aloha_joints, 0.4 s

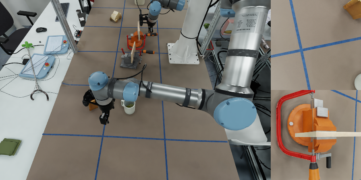R joints 17 -31 101 -146 90 69, 308 -81 207, 7 -52 -85, 9 -85 52, 52. L joints -83 -95 -93 -90 -135 1, 535 751 224, -2 1 -100, -20 -98 -1, 88. Camera 378 1110 998, 3 -57 -82, -100 -4 0
[-1.453, -1.666, -1.616, -1.569, -2.355, 0.024, 1.00, 0.295, -0.547, 1.757, -2.541, 1.576, 1.199, 0.60]

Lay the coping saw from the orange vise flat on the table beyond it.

[-1.453, -1.666, -1.616, -1.569, -2.355, 0.024, 1.00, 0.278, -0.523, 1.728, -2.543, 1.571, 1.220, 0.60]
